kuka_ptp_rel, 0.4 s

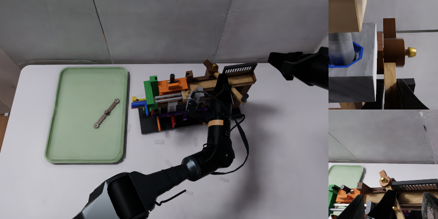R joints -9 78 -84 41 57 -21, 391 -244 404, 71 46 -53, 25 -87 -42, 50. L joints -61 143 -112 -70 -59 -32, 443 -153 232, 99 -15 1, -1 0 100, 10. Camera 67 12 864, 41 -1 -91, -1 -100 0

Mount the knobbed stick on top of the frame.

R: GRIP(51.3)
L: PTP_REL {A1 -0.04, A2 0.05, A3 0.16, A4 0.17, A5 -0.28, A6 -0.10}
L: GRIP(25.0)
